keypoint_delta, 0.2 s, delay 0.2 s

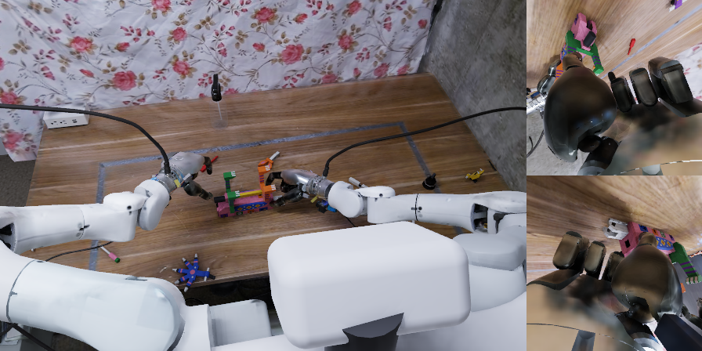R 23 1020 727, -70 71 -12, 16 -1 -99, 41, tips -1 -146 240, -1 -201 242, 9 -149 145, 31 -152 139, 49 -153 126. L -150 899 681, 30 94 17, -12 -14 98, 61, tips -39 137 229, -38 209 227, -17 158 128, 3 162 122, 21 171 111. Camera 1060, 0 78 62, 100 0 0

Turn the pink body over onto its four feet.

R510481503493482434480476516t500500500i500500500 L498481484546468521516497518t500501500r500500500
